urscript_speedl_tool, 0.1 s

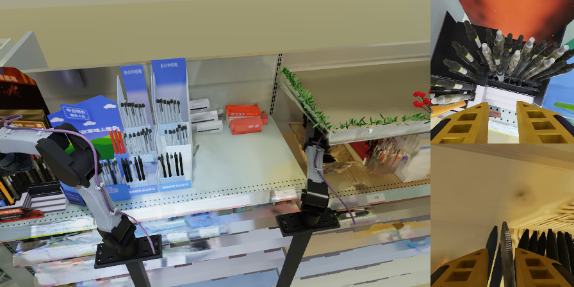R 568 970 1080, 62 78 -10, 12 -22 -97, 20. L -640 674 655, -23 83 51, 91 0 41, 22. Camera 1004, 0 66 76, 100 0 0

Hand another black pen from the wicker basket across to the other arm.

speedl(in_tool([0.022, 0.028, -0.055, -0.22, 0.44, -0.25]), a=5) # right
rq_move(201) # right
speedl(in_tool([0.000, 0.000, 0.000, 0.00, 0.00, 0.00]), a=5) # left
rq_move(197) # left
